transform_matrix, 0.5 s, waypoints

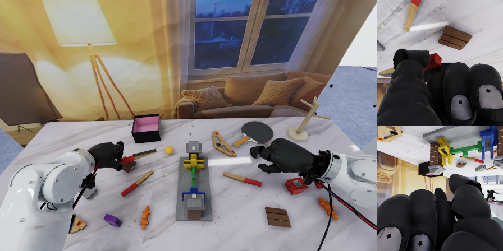R 443 -211 196, 10 61 -78, -84 -37 -40, 18, tips -52 -116 189, -42 -142 197, -50 -116 104, -25 -109 113, -14 -106 107. L 497 242 128, 20 -46 -86, 91 42 -2, 12, tips -15 126 205, -5 134 200, -23 116 122, -2 109 119, 11 106 112. Camera 164 -9 619, 72 1 -69, 0 -100 -2
right matrix: 0.534 -0.840 0.099 0.443 -0.698 -0.372 0.612 -0.211 -0.477 -0.396 -0.785 0.196; gripper: 0.018; thumb: -0.052 -0.116 0.189; index: -0.042 -0.142 0.197; middle: -0.050 -0.116 0.104; ring: -0.025 -0.109 0.113; little: -0.014 -0.106 0.107
left matrix: -0.374 0.906 0.196 0.497 0.780 0.422 -0.463 0.242 -0.502 -0.021 -0.865 0.128; gripper: 0.012; thumb: -0.015 0.126 0.205; index: -0.005 0.134 0.200; middle: -0.023 0.116 0.122; ring: -0.002 0.109 0.119; little: 0.011 0.106 0.112

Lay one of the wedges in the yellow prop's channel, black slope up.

right matrix: 0.535 -0.839 0.098 0.443 -0.697 -0.373 0.613 -0.211 -0.477 -0.396 -0.784 0.196; gripper: 0.020; thumb: -0.052 -0.117 0.188; index: -0.041 -0.141 0.197
left matrix: -0.088 0.996 0.025 0.511 0.859 0.089 -0.504 0.103 -0.504 -0.023 -0.863 0.142; gripper: 0.000; little: 0.011 0.106 0.111
